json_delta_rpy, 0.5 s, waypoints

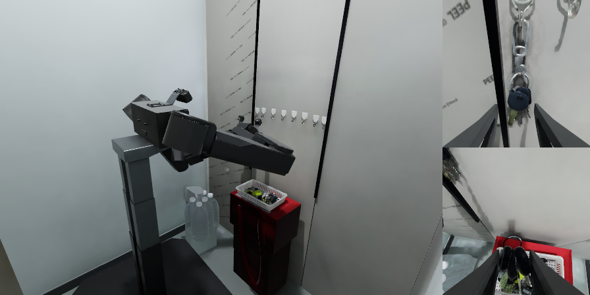R 643 -4 475, 72 12 -68, 22 -97 6, 34. L 714 128 508, 100 6 -2, 6 -100 -1, 42. Base. Camera -205 -789 878, 57 75 -34, 79 -61 0

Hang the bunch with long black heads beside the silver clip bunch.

{"right": {"position": {"x": 7.7, "y": 30.4, "z": 54.3}, "rotation": {"roll": 3.2, "pitch": -10.7, "yaw": -1.9}, "grip": 0.00}, "left": {"position": {"x": -27.0, "y": 8.4, "z": -8.6}, "rotation": {"roll": -0.2, "pitch": 1.1, "yaw": 0.8}, "grip": 0.44}}
